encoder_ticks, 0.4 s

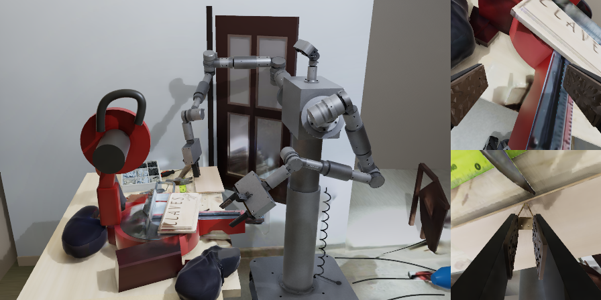R joints -4 72 1 -78 -75 -66 -95, 459 -122 54, -16 5 -99, -31 -95 0, 13. L joints 115 129 -84 -136 9 57 -24, 366 436 132, 78 -1 -63, 31 -87 39, 78. Camera 512 1712 847, -10 -93 -34, -99 10 0
2008,2870,2057,1159,1198,1293,965,13,3362,3521,1091,497,2148,2700,1778,78

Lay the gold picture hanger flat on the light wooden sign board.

2000,2863,2053,1143,1185,1276,843,9,3364,3518,1088,496,2143,2699,1779,78
